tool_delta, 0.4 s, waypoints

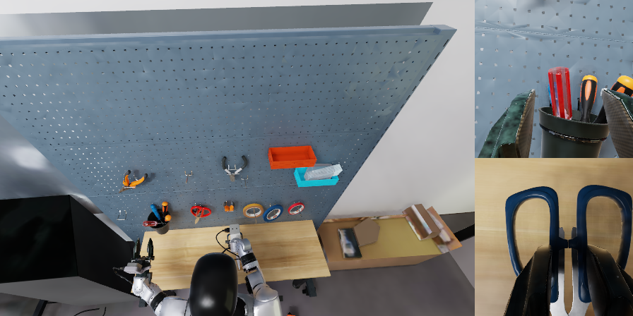R -16 1075 364, -5 89 45, 99 -2 16, 25. L -390 856 287, -2 -48 88, 100 -6 -1, 45. Camera 1145, 0 75 66, 100 1 0

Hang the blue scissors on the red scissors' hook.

R537438406511551478475 L500500500500500500501
